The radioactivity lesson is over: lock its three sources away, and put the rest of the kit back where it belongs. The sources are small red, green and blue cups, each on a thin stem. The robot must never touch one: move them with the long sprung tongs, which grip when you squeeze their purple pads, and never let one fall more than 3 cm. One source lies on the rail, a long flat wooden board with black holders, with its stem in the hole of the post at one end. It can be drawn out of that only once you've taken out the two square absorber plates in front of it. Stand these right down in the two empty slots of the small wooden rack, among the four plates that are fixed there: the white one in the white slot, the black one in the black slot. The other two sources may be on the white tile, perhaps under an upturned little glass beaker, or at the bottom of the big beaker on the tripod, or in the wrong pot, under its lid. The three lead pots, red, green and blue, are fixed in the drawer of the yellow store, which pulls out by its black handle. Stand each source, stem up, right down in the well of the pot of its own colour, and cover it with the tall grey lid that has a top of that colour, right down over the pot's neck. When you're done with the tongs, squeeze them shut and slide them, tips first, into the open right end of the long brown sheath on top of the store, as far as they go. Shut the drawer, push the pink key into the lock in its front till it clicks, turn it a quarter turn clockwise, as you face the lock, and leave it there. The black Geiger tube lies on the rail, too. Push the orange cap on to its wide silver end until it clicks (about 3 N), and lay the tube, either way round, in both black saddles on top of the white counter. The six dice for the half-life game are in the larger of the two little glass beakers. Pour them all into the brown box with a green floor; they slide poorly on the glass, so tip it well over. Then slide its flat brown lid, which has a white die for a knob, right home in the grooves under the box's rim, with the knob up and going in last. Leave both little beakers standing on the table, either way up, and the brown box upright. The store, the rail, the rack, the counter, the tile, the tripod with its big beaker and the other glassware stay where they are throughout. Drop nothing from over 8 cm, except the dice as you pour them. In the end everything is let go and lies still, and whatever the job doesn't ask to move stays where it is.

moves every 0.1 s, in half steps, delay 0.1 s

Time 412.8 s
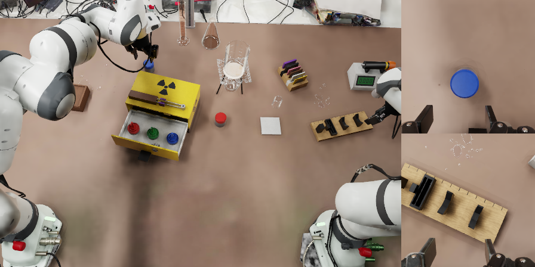C564 R665764400490598516578498563062e627623312 L441771473501600507597501474065e394664365

R566516476490502501500
R570518476490502501500
R572520477488502500500
R583520475488502500500
R563518476490502501500
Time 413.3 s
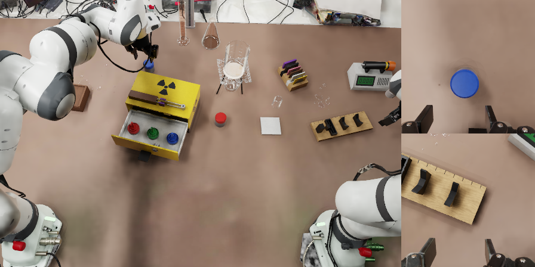C564 R680766399494599513581497559062e630625318 L441771473501600507597501474065e394664365

R568518475489502502500
R571518475489502502500
R583518475487502501500
R566516476490500501500
R567518477490500501500
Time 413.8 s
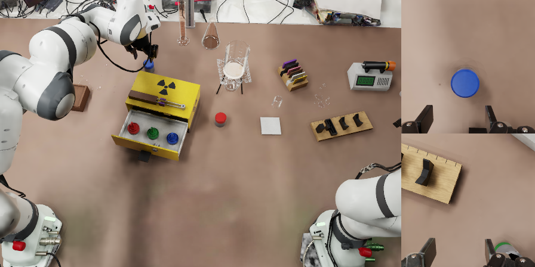C564 R694767398497600509583497555062e634627324 L441771473501600507597501475065e393664365

R570520476489502502500
R577520476489502502500
R566518476491500503500
R558518476491500503500
R547516478491500503500
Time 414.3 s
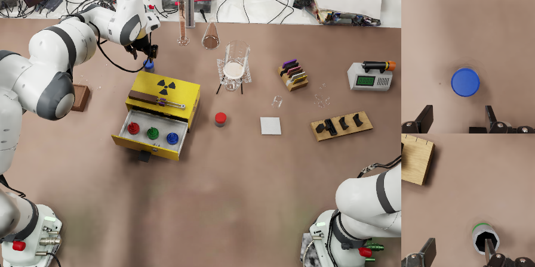C564 R708768397500600505585497552062e638630331 L441771472501600506597501475065e393664365

R540514478492500505500
R535512480492500505500
R529512478494498506500
R521512478494498506500
R517510478494498506500
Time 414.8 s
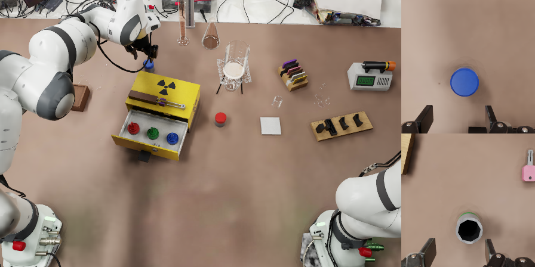C564 R717769396502600503587497550062e641633335 L441771472501600506597500475065e393664365

R514510478496498507500
R512510477496498507500
R512510477496498507500
R507510478496496507500
R501508479496496507500
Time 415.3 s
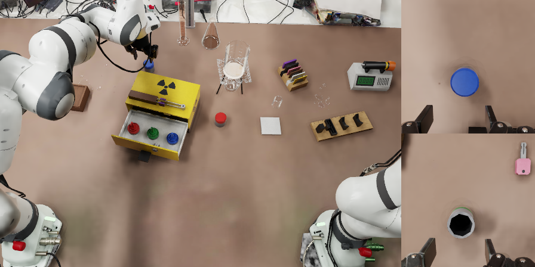C564 R721770396502600501587497549062e642634337 L441771472501600506597500475065e393664365

R496508481497496505500
R494508480498496506500
R493508478498496506500
R493508478497496508500
R493506481498498506500
